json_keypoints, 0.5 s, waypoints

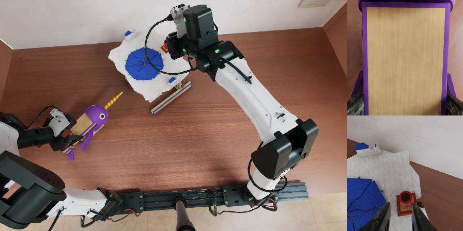R 510 9 290, 73 43 -53, 47 -88 -8, 19. L 269 390 104, 33 -49 -81, -81 -59 3, 63. Camera 72 31 786, 32 -2 -95, -7 -100 0
{"right": {"points": [423.2, -42.6, 354.0, 501.1, 26.7, 291.4, 519.4, -7.9, 288.2]}, "left": {"points": [230.2, 448.7, 201.1, 235.7, 365.0, 105.7, 302.8, 414.0, 102.8]}}

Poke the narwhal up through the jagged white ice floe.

{"right": {"points": [348.2, -81.1, 348.5, 415.4, 22.7, 330.6, 452.5, -29.7, 302.7]}, "left": {"points": [230.1, 448.8, 200.9, 252.1, 377.2, 104.8, 286.1, 402.1, 103.4]}}
